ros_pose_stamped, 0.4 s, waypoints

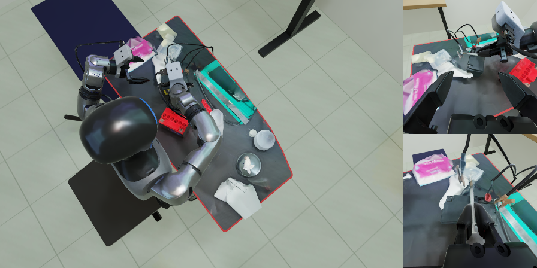R 255 221 102, 34 74 -58, 91 -42 0, 6. L 164 279 173, 76 -31 -57, -34 -94 5, 82. Camera 70 -182 905, 15 19 -97, 78 -62 0
right_pose: {position: {x: 0.2554, y: 0.2212, z: 0.1020}, orientation: {x: -0.750, y: -0.479, z: -0.385, w: 0.246}}
right_gripper: {position: 0.0056}
left_pose: {position: {x: 0.1645, y: 0.2788, z: 0.1727}, orientation: {x: 0.876, y: -0.140, z: 0.450, w: 0.103}}
left_gripper: {position: 0.0818}

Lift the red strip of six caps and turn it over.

right_pose: {position: {x: 0.2558, y: 0.2197, z: 0.0968}, orientation: {x: -0.749, y: -0.479, z: -0.385, w: 0.246}}
right_gripper: {position: 0.0181}
left_pose: {position: {x: 0.1644, y: 0.2788, z: 0.1727}, orientation: {x: 0.876, y: -0.140, z: 0.450, w: 0.103}}
